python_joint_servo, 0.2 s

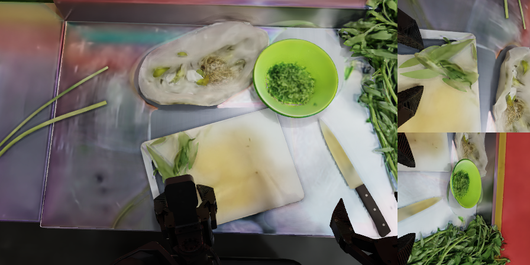R joints 58 -10 -2 -145 -7 25 2, 283 -219 141, 83 12 -54, 14 -99 0, 95. L joints 23 18 -32 -123 44 32 63, 288 106 21, 59 13 -80, 22 -98 0, 58. Camera 172 71 890, 27 1 -96, 3 -100 0
right.servo_j([1.006, -0.170, -0.037, -2.522, -0.117, 0.428, 0.029])
right.gripper.move(0.095)
left.servo_j([0.399, 0.317, -0.556, -2.148, 0.770, 0.551, 1.095])
left.gripper.move(0.058)

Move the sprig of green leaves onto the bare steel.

left.servo_j([0.386, 0.316, -0.555, -2.121, 0.768, 0.541, 1.081])
left.gripper.move(0.060)
